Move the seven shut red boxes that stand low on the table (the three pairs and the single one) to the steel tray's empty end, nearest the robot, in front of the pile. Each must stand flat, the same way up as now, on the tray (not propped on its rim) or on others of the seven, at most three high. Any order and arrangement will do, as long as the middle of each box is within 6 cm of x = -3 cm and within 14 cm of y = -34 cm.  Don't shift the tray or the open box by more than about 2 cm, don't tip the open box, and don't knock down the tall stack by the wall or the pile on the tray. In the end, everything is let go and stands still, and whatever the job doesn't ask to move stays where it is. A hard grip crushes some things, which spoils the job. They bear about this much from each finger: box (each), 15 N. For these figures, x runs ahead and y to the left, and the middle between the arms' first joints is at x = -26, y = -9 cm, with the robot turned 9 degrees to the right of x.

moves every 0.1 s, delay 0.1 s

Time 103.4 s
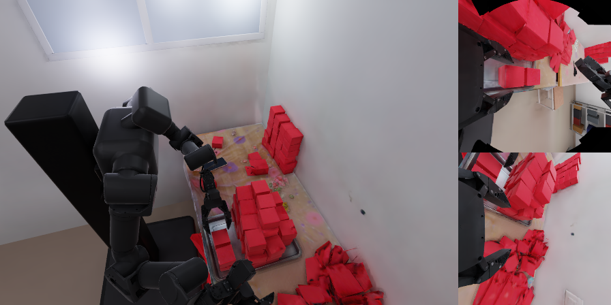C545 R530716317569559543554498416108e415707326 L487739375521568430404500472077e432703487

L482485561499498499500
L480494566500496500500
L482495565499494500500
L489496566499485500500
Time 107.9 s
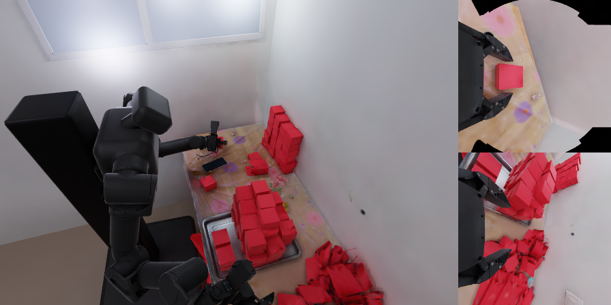C545 R530716317569559543554498416108e415707326 L481760541510564576599500486088e391711474

L501505505e498497515
L500501502
hold
hold
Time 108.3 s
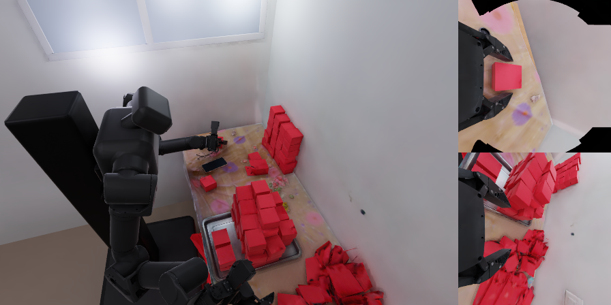C545 R530716317569559543554498416108e415707326 L482761542510564576599500486088e391710478

hold
L500500500500501500473
L500500500500501500473
L500500500500500500479
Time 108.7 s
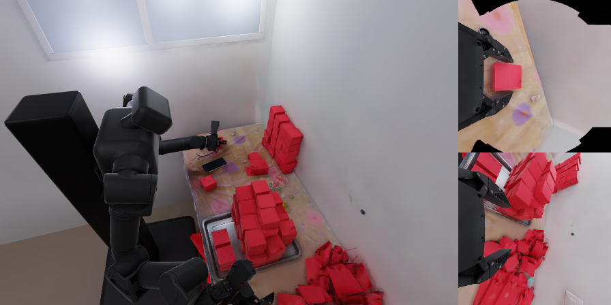C545 R530716317569559543554498416108e415707326 L481760542511564576599500486068e391710478

L500501499500500500492
hold
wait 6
L500490497500500500495
L500480495500500500507
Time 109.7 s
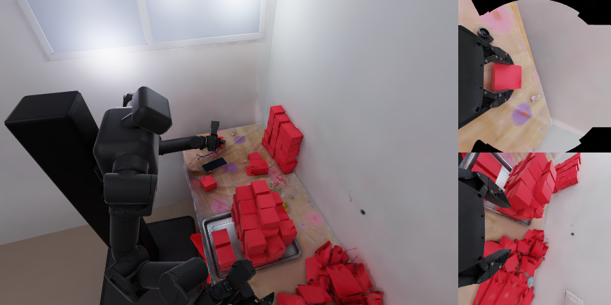C545 R530716317569559543554498416108e415707326 L481760542511564576599500486062e390710478

L500461489500503500500
L500449483501506500500
L504449469502514499500
L506455454501522499500
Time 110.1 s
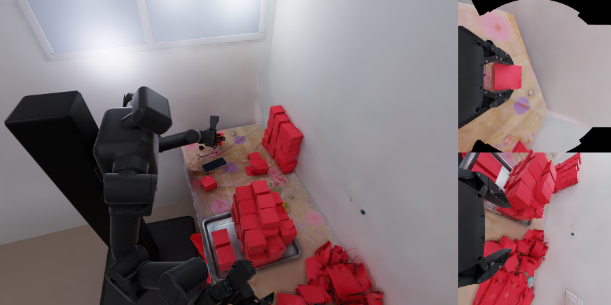C545 R530716317569559543554498416108e415707326 L483741530523565573596500471062e384707481

L508467443501527500500
L511476439501529500500e475490501
L514481436500530500500e482493498
L515480437500528500500
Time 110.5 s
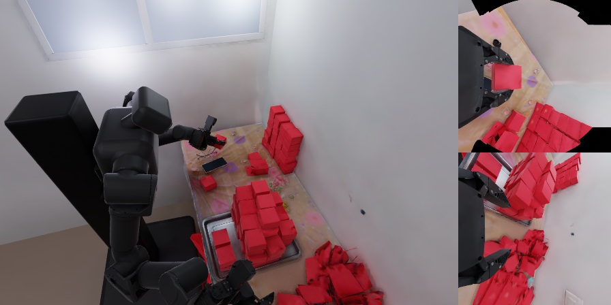C545 R530716317569559543554498416108e415707326 L487732507548565560578500438062e377704484

L515481437501529500500
L516481437501530499500
L512483440501531499500e504497513
L510484442501531499500e508497514
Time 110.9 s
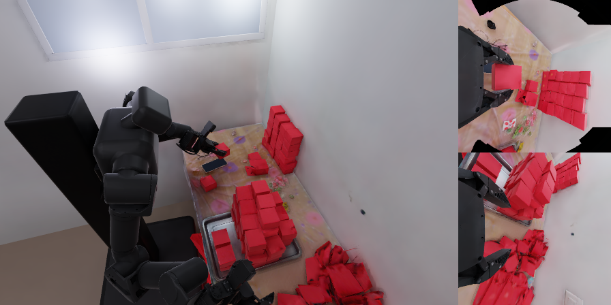C545 R530716317569559543554498416108e415707326 L493726479569565532543500410062e376701491

L504487449501530499500
L502489452501531499500
L497493456501530499500
L495494458502530498500
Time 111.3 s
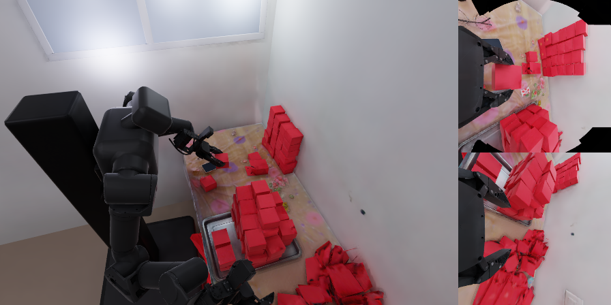C545 R530716317569559543554498416108e415707326 L493723457576565498499498400062e380697501

L491498461502530499500
L490499463501530499500
L488500465502530499500
L487500464502531499500
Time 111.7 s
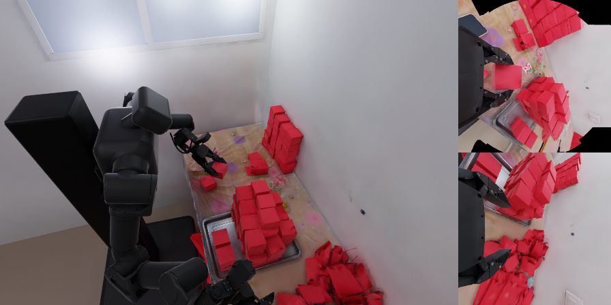C545 R530716317569559543554498416108e415707326 L487724440567565464454498411062e387688515

L488501462501531498500
L488504462501530498500
L487506456501530499500
L489506451501530499500
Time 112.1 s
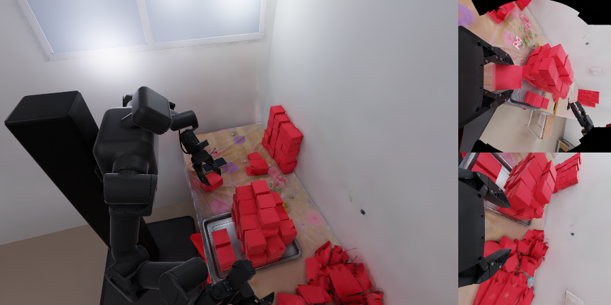C545 R530716317569559543554498416108e415707326 L480726422545564437419499441062e401685520

L498503442501525499500
L506502436501521499500
L514498433500513498500
L520499436500506498500
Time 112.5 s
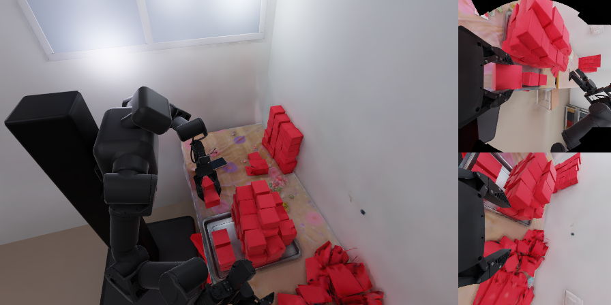C545 R530716317569559543554498416108e415707326 L481728393524564427405499468062e424695505

L520498438499504499500
L521500443e535515444
L519503452e526509452
L513506457500501499500
